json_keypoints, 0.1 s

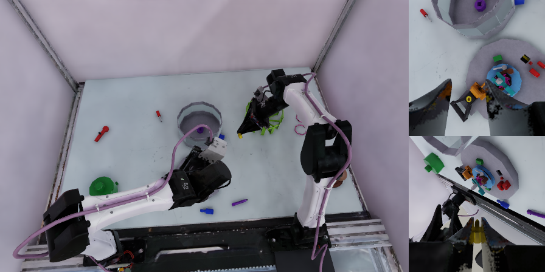R 354 -147 161, -3 70 -71, -35 -68 -65, 4. L 248 25 170, 87 -6 -49, -31 -84 -45, 38. Camera -91 5 923, 49 -2 -87, -7 -100 -1
{"right": {"points": [357.8, -230.7, 246.3, 358.2, -138.4, 168.8, 349.7, -154.7, 153.1]}, "left": {"points": [143.6, 31.9, 228.7, 238.9, 1.1, 156.6, 256.6, 49.5, 182.4]}}

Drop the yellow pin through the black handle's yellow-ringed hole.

{"right": {"points": [356.0, -215.4, 227.1, 362.5, -124.0, 149.1, 355.4, -137.1, 135.7]}, "left": {"points": [145.6, -3.2, 225.7, 244.1, -35.1, 158.9, 262.6, 8.6, 188.9]}}
